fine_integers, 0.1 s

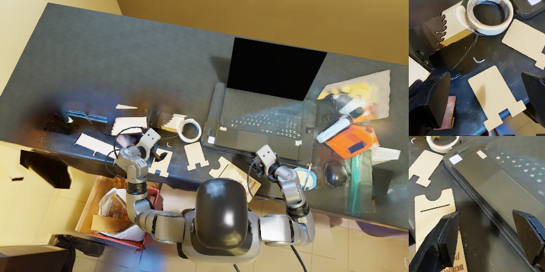R 257 -131 104, 59 49 -64, 65 -76 1, 59. L 292 226 94, 47 -43 -77, -66 -75 2, 80. Camera -15 44 1107, 33 1 -94, 2 -100 0
25722,-13120,10441,-24488,-9040,-11536,5907,29221,22593,9371,25620,-9632,9169,7980

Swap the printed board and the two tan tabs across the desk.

24978,-8703,8478,-25177,-12389,-7195,4952,28945,22425,9282,23616,-13805,6916,7980
